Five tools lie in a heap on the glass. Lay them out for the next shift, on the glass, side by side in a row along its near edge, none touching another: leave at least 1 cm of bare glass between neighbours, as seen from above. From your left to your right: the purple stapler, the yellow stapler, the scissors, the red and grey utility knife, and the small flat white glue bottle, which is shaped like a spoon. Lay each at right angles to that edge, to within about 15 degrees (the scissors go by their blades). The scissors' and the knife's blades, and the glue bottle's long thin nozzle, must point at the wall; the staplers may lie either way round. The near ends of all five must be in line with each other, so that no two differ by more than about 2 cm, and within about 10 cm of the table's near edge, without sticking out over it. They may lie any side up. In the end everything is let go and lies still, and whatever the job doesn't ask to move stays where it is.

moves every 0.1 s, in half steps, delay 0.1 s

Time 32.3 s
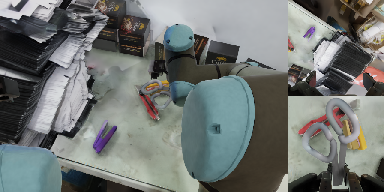C553 R525704407510597522506478597023 L424612334488586550404503472087

R474512451491438486490
R473516449489434487490
R473516447491432488490
R473516447489430487490
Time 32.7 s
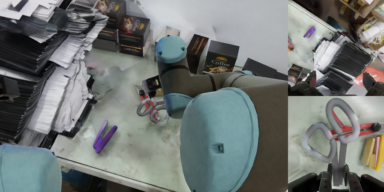C553 R520707398510598519465485592023 L424612334488586550404503472087

R474516443491430486490
R476514445489432487490
R478514446491434488490
R483512451490438489490
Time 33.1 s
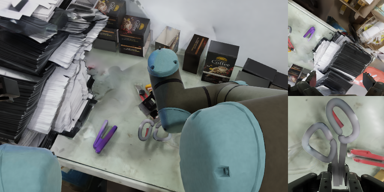C553 R516709389510598517432494573023 L424612334488586550404503472087

R484512453492442490490
R487510458492448490490
R488510462494454492490
R491508469494464492490
